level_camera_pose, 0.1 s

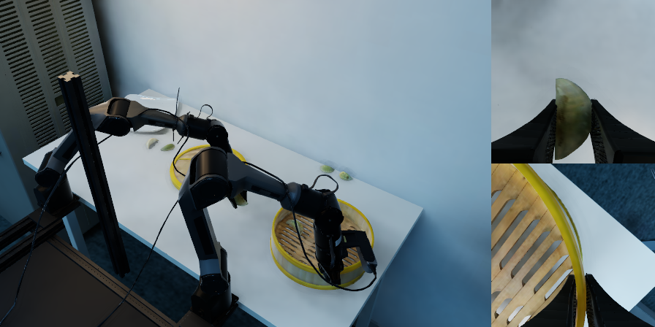R 201 873 651, 16 99 0, 5 -1 -100, 8. L -18 914 939, 30 92 -26, -85 13 -51, 27. Camera 978, 0 63 77, 100 0 0
R550718413516599500505499400008 L496728485530592474415513449027

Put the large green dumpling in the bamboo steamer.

R550718413516599500505499400000 L495726485530592474415513449001
